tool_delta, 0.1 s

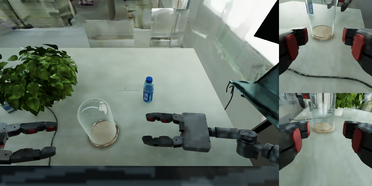R 42 639 319, -97 19 17, 17 0 99, 106. L -401 608 250, 87 41 29, 31 0 -95, 106. Base. Head 0 49. Camera 747, 0 75 66, 100 0 0

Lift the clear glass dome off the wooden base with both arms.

R500500500500500500500 L500500500500500500500 B509496500 E500499
